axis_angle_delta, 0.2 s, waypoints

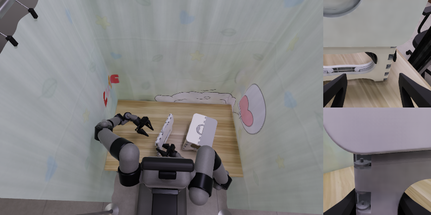R 240 50 123, 37 93 8, 93 -36 -12, 39. L 320 117 195, -52 -77 -37, -85 50 17, 57. Camera -119 22 1350, 49 2 -87, 5 -100 1

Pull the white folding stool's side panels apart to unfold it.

right position: 0.1 0.1 0.2; rotation: 0.07 0.22 0.97 0.2; gripper: 0.0
left position: -3.7 -0.2 -5.7; rotation: -0.69 0.02 0.72 9.6; gripper: 5.8
